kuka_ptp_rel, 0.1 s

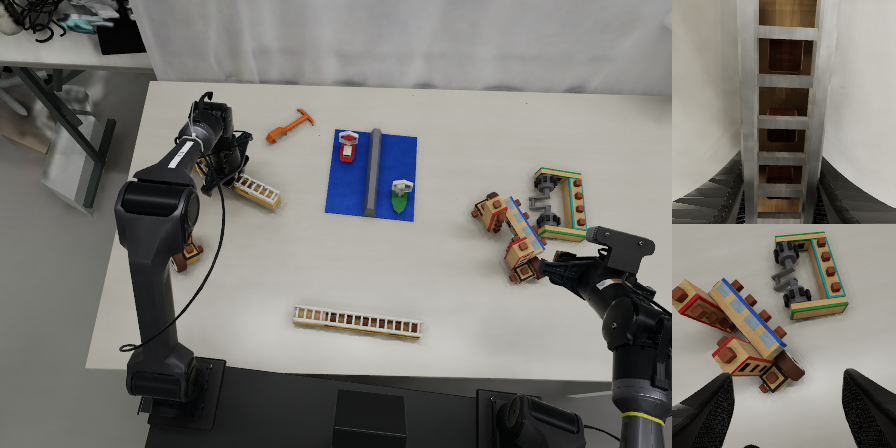R joints -14 53 -38 4 40 -6, 249 -351 230, 63 -11 -77, -17 -99 0, 62. L joints 0 131 -95 0 61 -68, 436 301 33, -3 0 -100, 93 -37 -3, 31. Camera -38 35 950, 39 3 -92, 11 -99 2

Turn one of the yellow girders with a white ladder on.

R: GRIP(62.8)
L: PTP_REL {A1 -0.08, A2 0.11, A3 -0.30, A4 0.14, A5 0.21, A6 -4.26}
L: GRIP(0.0)
